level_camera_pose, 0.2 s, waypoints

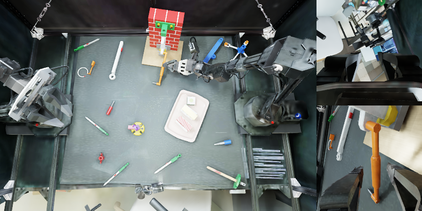R 49 816 389, -80 46 38, 57 78 26, 31. L -237 484 80, 75 39 -54, 66 -40 64, 29. Camera 877, 1 97 23, 100 -1 0
R512704347420546538557578526031 L441621270575539446566460564029

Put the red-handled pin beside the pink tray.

R520700344420546538557578526032 L446631275570550449571461558030
